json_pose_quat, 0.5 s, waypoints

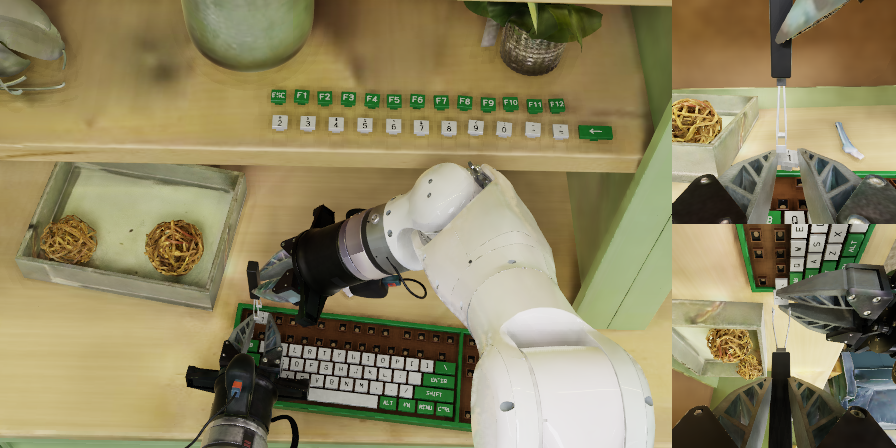R 571 58 165, 10 72 -68, -99 13 0, 15. L 561 59 69, 98 -12 -17, -12 -99 1, 15. Camera 9 -17 1196, 53 -1 -85, 0 -100 2
{"right": {"position": [0.571, 0.058, 0.165], "rotation": [0.300, -0.603, 0.691, 0.262], "gripper": 0.015}, "left": {"position": [0.561, 0.059, 0.069], "rotation": [0.042, 0.763, -0.044, 0.643], "gripper": 0.015}}

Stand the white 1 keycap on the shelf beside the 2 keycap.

{"right": {"position": [0.572, 0.059, 0.170], "rotation": [0.301, -0.604, 0.690, 0.262], "gripper": 0.000}, "left": {"position": [0.512, 0.068, 0.097], "rotation": [0.042, 0.760, -0.043, 0.647], "gripper": 0.000}}
